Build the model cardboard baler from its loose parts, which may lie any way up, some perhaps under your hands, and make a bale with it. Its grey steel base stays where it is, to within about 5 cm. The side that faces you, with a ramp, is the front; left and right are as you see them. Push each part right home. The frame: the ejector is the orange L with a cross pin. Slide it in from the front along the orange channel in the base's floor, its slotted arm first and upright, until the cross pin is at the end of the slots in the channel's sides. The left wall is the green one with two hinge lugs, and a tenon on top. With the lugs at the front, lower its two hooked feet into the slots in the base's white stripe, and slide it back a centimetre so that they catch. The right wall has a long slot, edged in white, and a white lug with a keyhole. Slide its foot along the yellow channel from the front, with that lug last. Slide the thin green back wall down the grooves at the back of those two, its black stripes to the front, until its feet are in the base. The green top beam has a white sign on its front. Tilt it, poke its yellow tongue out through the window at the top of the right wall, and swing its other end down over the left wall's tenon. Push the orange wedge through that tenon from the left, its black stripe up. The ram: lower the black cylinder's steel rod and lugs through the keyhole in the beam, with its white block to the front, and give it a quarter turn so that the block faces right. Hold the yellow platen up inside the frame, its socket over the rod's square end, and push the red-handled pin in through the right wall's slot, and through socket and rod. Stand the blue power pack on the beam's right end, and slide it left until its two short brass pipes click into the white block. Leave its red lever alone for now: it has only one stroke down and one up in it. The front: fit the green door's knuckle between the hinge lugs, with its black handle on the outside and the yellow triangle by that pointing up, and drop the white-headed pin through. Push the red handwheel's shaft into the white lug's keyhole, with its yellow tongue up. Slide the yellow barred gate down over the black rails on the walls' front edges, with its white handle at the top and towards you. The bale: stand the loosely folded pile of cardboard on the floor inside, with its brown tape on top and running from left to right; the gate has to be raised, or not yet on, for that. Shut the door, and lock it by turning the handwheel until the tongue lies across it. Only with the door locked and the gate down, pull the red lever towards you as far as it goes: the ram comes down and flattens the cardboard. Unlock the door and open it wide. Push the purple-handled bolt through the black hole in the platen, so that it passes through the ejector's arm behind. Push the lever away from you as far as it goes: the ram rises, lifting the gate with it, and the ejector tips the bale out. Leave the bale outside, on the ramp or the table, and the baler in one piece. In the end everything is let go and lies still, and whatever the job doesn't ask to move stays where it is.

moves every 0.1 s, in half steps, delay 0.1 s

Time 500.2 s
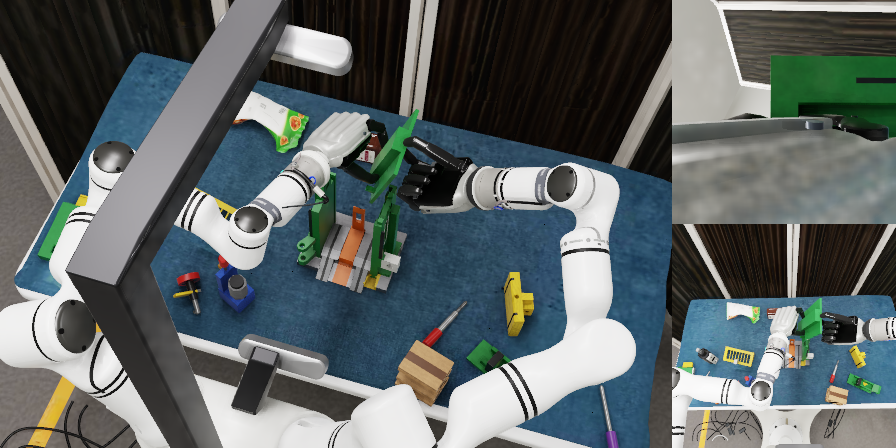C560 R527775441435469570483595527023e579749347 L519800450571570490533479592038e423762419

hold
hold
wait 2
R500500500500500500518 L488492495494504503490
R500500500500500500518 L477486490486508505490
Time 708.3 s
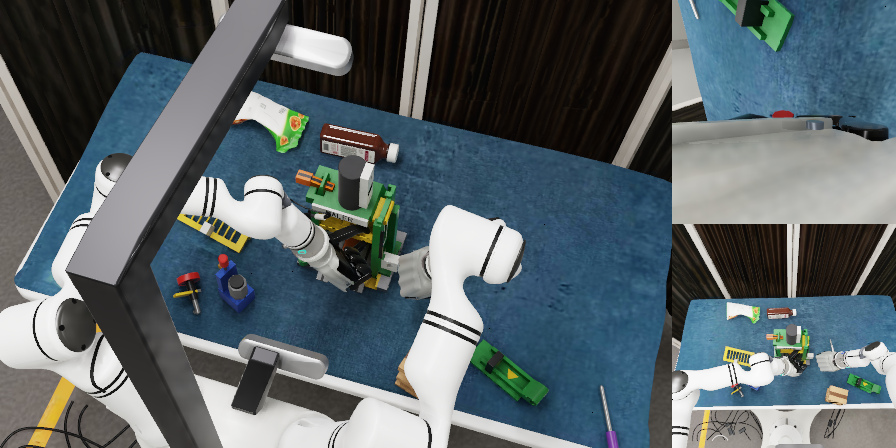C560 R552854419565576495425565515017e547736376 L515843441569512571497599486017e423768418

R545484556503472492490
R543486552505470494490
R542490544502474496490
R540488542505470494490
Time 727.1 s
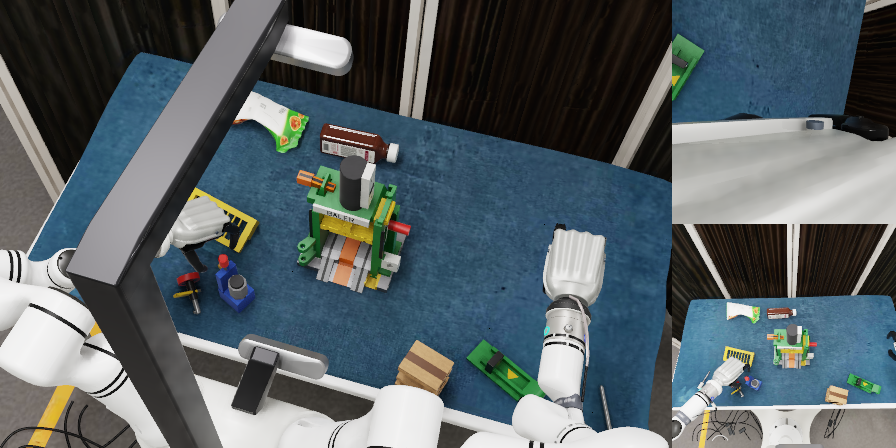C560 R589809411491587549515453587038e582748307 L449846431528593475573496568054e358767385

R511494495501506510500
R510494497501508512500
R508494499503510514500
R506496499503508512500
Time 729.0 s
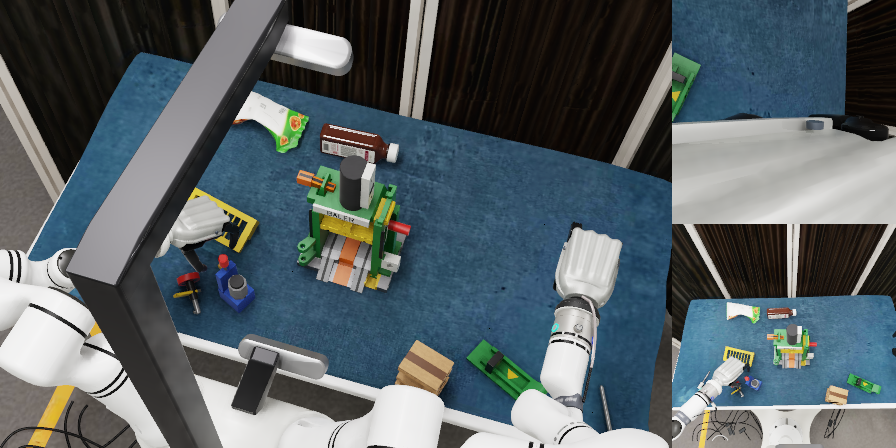C560 R592807410486584553528452583038e582747306 L449846432528593475573496568054e358767385

L511532487
L507528489
L505522490
L505520492
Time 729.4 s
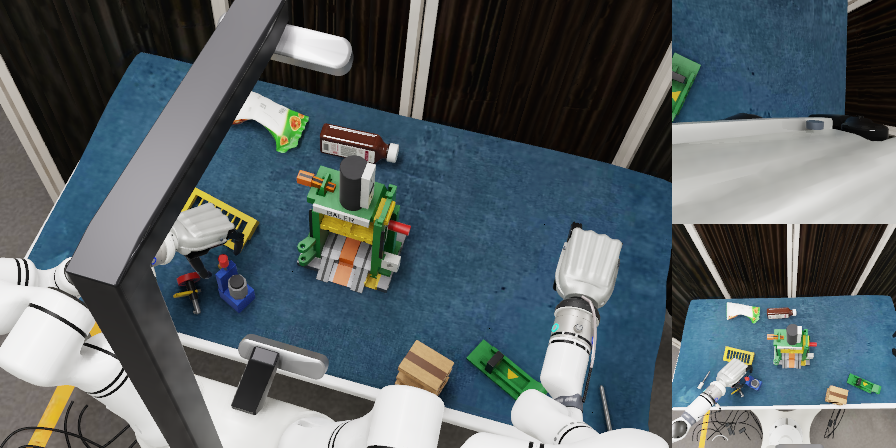C560 R592807410486584553528452583038e582747306 L450851430528593476573496568054e359772385

L505518492
L505516492
L505516490
L505516492
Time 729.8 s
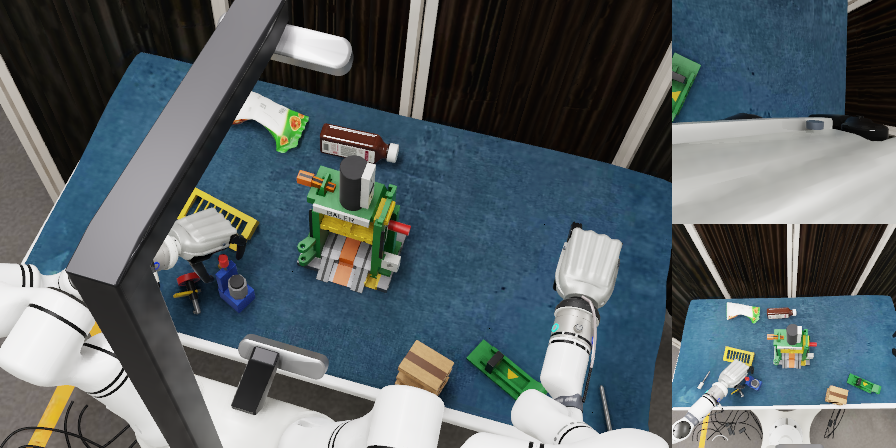C560 R592807410485584553528452583038e582747306 L451854430528593476573496568054e360775384

L503512494500500500462
L503506494500500500462
L501504494498500500483
L501504494498500500483
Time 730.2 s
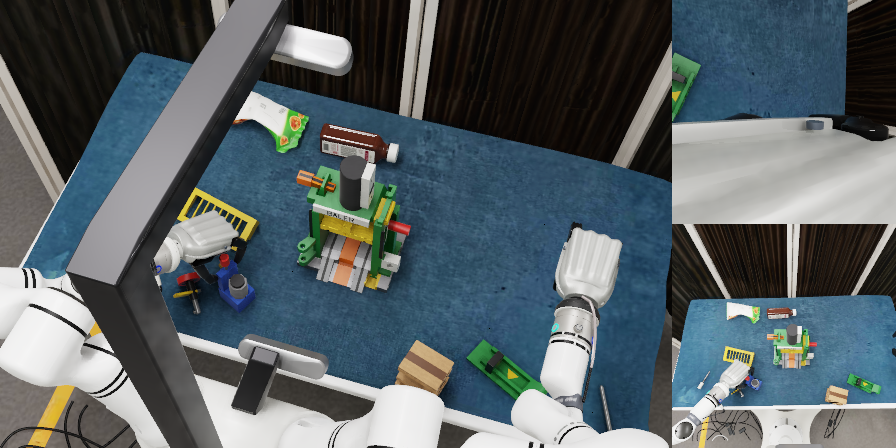C560 R592807410485584553528452583038e582747306 L451855429528593476573496568040e360776384

L501504494498500500483
L500504496
L501504494
L501504494
L501504494
L501504494
L501504494
L500504496
L500504496
L500474496
L500446496
L505422535510494499490
L506420571518486498490
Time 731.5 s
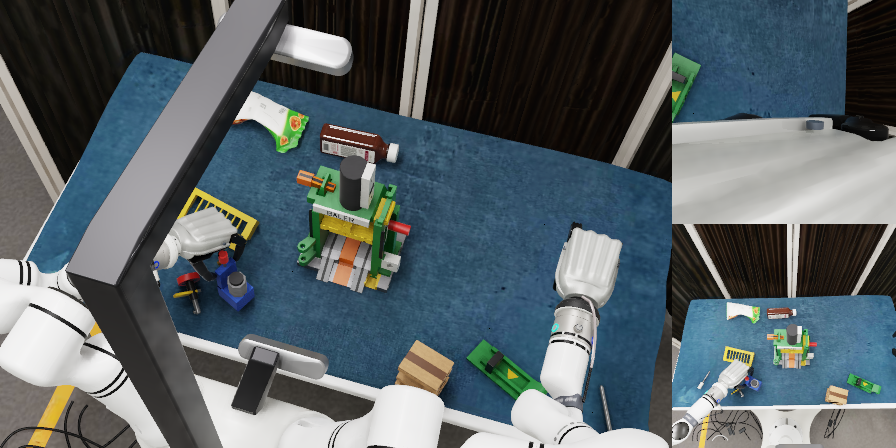C560 R592807410485584553528452583039e582747306 L451849429528593476573496568040e360771387

L513420594520484498490
L521422600520486500490
L531424599520488500490
L535424598520488502490
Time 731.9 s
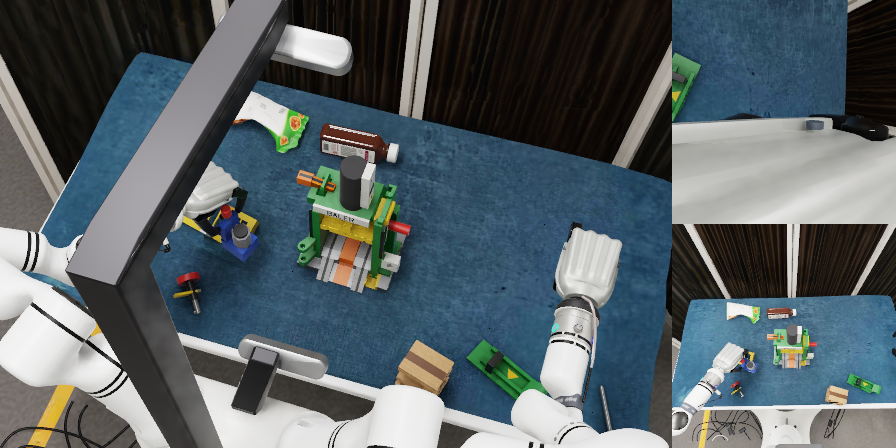C560 R592807410485584553528452583039e582747306 L454835447529595491566487574040e364763396

L546426593520490502490e560458566
L554424589518492500490
L565426580518494500490
L571426577518492500490
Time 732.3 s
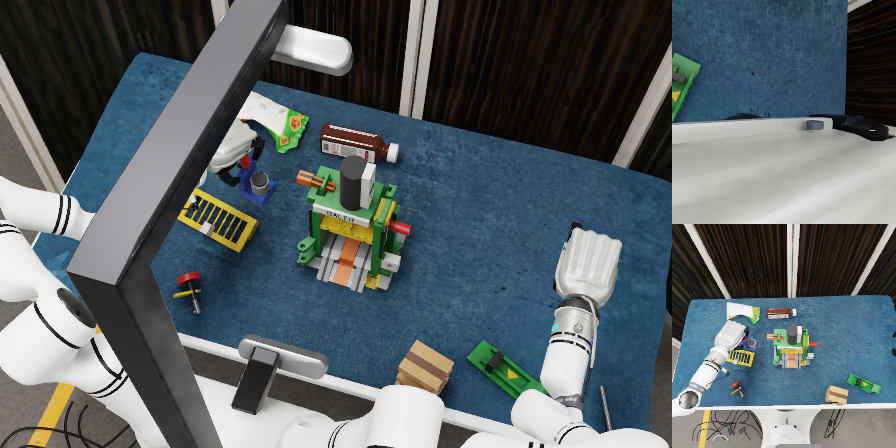C560 R592807410485584553528452583039e582747306 L463822465528596504561479576040e376756408

L589426560514494499490
L598430547512496499490
L592442527510498497490
L579456513506500497490
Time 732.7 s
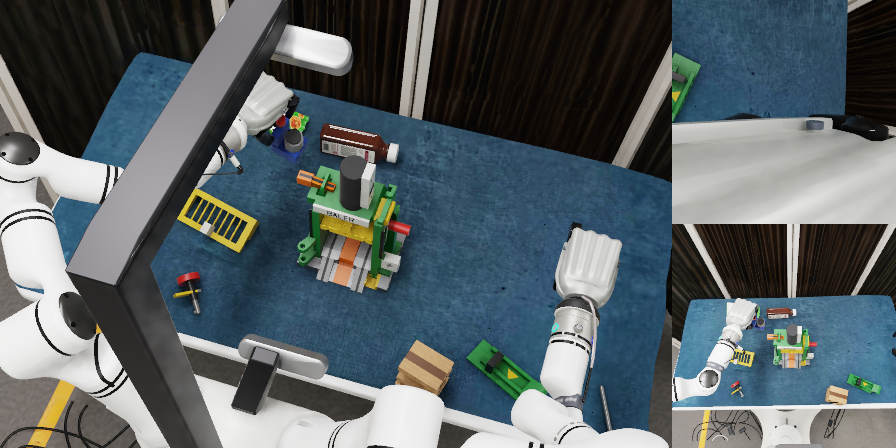C560 R592807410485584553528452583039e582747306 L479809476527595514558472576040e392752417

L570464506504500498490
L550472505
L553474497502498496490
L559476491
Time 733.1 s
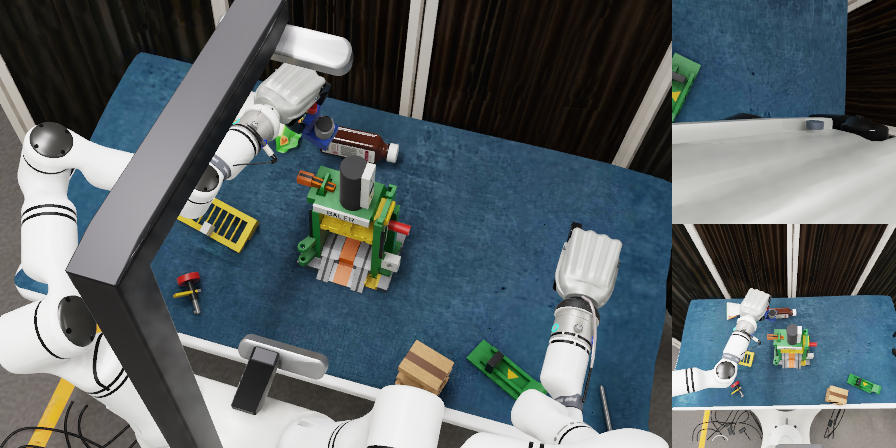C560 R592807410485584553528452583039e582747306 L491803477527595517558470576040e404750420

L576468485
L553476489
L550478484498498496490
L556478477494496495490
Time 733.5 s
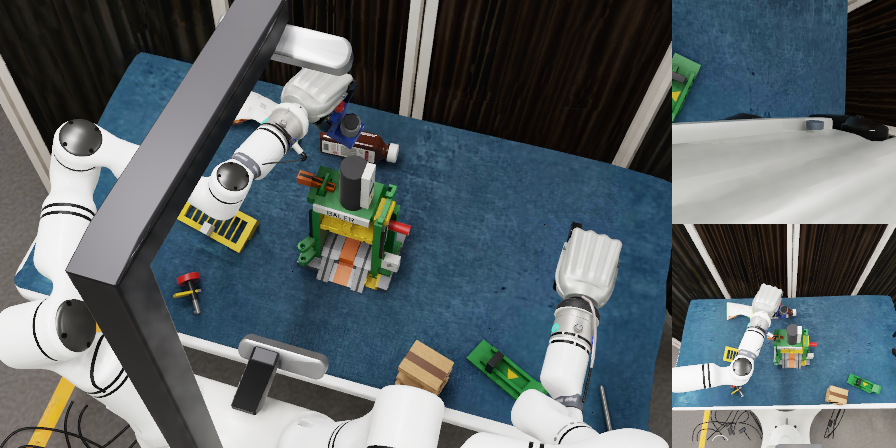C560 R592807410485584553528452583039e582747306 L502799475528594517557469576040e415749420

L571474466495498493490e567480492
L551480475496498496490
L541484470494496497490
L544484462488492495490
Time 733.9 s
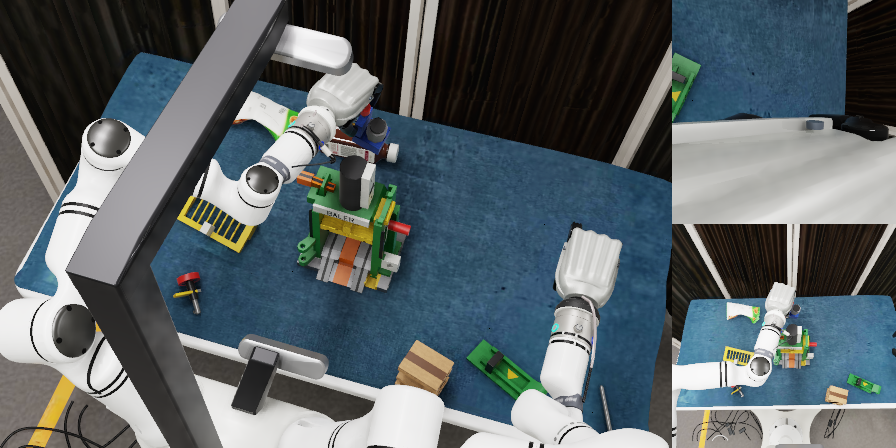C560 R592807410485584553528452583039e582747306 L513796470530594514554471579040e425746419

L559476449487494493490
L544482464490496495490
L528488456486494495490
L521490442478488494490
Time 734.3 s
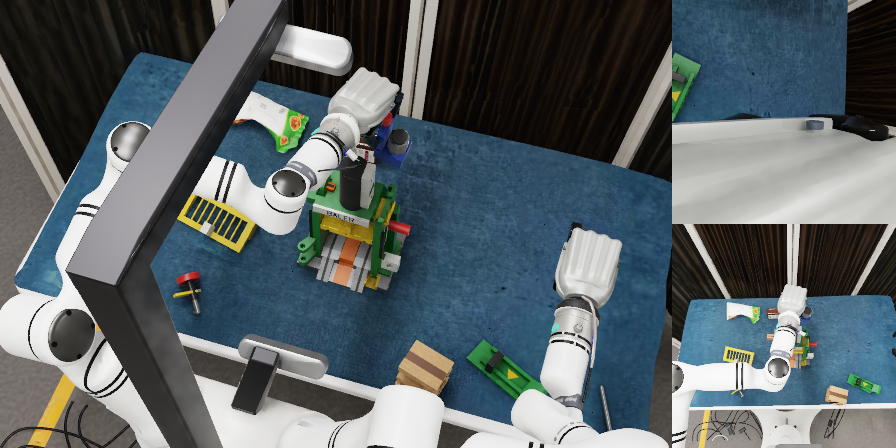C560 R592807410485584553528452583039e582747306 L521793462533594507550476583040e434744416

L524488436478490494490
L511496443478492498490
L496504453478492500490
L494504459482492498490
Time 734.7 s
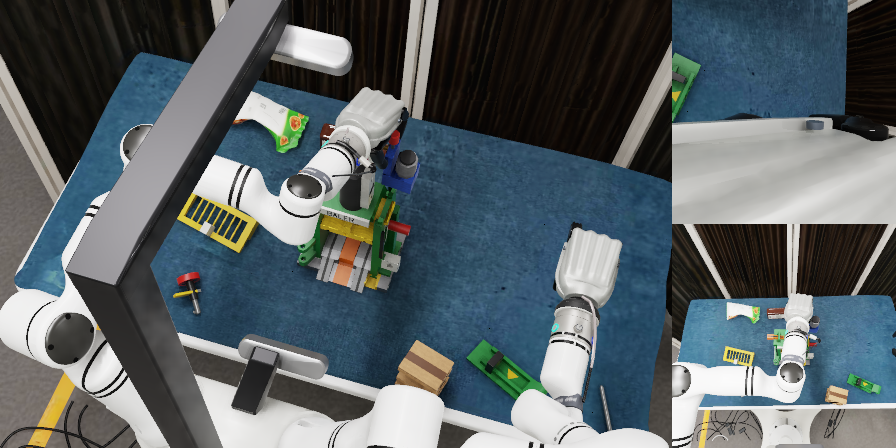C560 R592807410485584553528452583039e582747306 L523793451534594495544489589040e440742414

L493506471488496499490
L494512479490498501490
L493512487492498503490
L495508491494498501490
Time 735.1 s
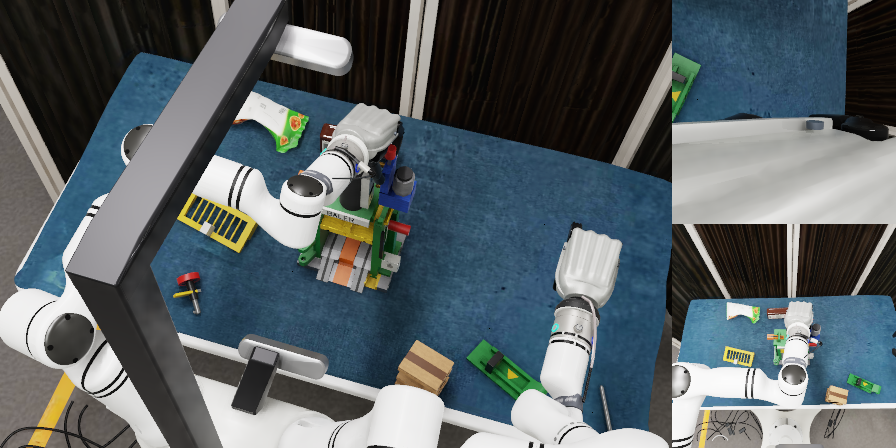C560 R592807410485584553528452583039e582747306 L522795445534593487541497591040e440741413

L499510494
L500512496
L500514498
L500514500
